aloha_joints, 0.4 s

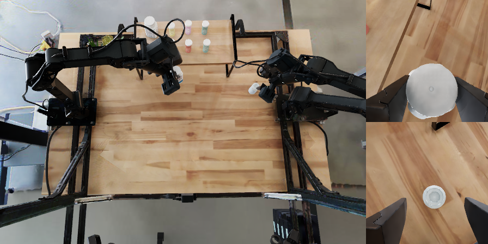R joints -32 40 32 -58 1 0, 84 -313 119, 21 35 -91, 86 -51 0, 54. L joints 15 95 82 -42 -3 -4, 96 36 209, 16 -54 -82, -96 -29 1, 39. Camera -261 15 983, 21 0 -98, -2 -100 0
[0.265, 1.660, 1.440, -0.742, -0.055, -0.067, 0.49, -0.553, 0.701, 0.566, -1.010, 0.011, -0.007, 0.67]

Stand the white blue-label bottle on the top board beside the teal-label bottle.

[0.510, 1.530, 1.469, -0.900, -0.092, -0.127, 0.34, -0.541, 0.635, 0.500, -1.004, 0.011, 0.002, 0.68]
